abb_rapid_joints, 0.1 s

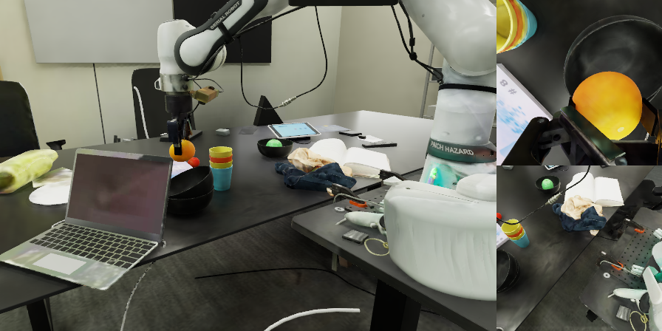R joints 28 42 15 -90 -15 130 -2, 543 444 176, 3 -1 -100, -77 64 -3, 69. Camera -333 775 418, 80 -51 -30, -54 -84 0
MoveAbsJ [27.7,41.5,14.5,-90.0,-15.3,130.2,-1.8], vmax, fine, tool0;
g_MoveTo 69.0;

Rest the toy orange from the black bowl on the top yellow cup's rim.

MoveAbsJ [23.1,36.4,15.8,-95.8,-13.0,129.2,-6.3], vmax, fine, tool0;
g_MoveTo 29.3;
